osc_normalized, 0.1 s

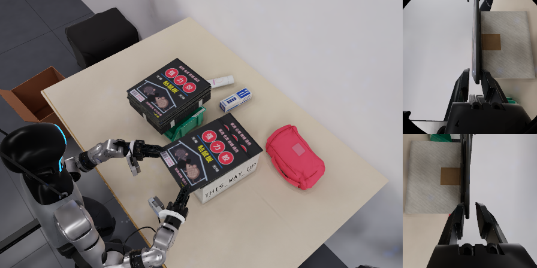R 318 -188 153, 83 56 -1, 1 0 100, 19. L 326 -29 151, 77 -63 -1, 0 1 -100, 19. Camera 90 -581 1151, 32 45 -84, 82 -58 0

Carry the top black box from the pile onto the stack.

[0.000, 0.000, 0.000, 0.000, 0.000, 0.000, 1.00, 0.000, -0.002, 0.000, -0.006, 0.002, -0.005, 1.00]
